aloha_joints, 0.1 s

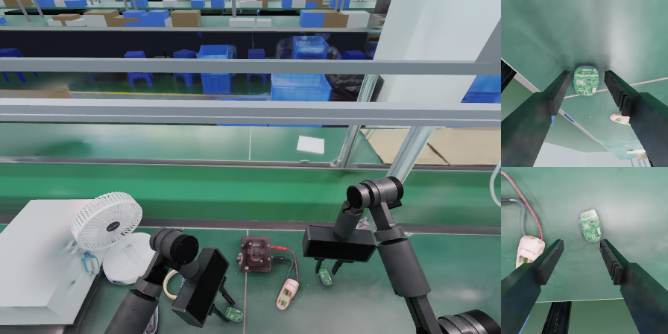R joints 134 -92 -104 -78 10 121 22, 467 -216 71, -1 1 -100, -9 -100 -1, 41. L joints -91 -117 119 -97 -2 106 -103, 381 63 19, -13 -40 -91, 94 -33 1, 38. Torso joints 666. Base. Camera 144 0 742, 76 0 -65, 0 -100 0
[-1.593, -2.037, 2.083, -1.696, -0.031, 1.857, -1.789, 0.41, 2.331, -1.603, -1.812, -1.353, 0.179, 2.106, 0.383, 0.45, 0.666, 0.000, 0.000, 0.000]

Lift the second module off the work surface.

[-1.591, -2.033, 2.079, -1.692, -0.038, 1.847, -1.786, 0.20, 2.316, -1.667, -1.755, -1.378, 0.105, 2.139, 0.600, 0.45, 0.666, 0.000, 0.000, 0.000]
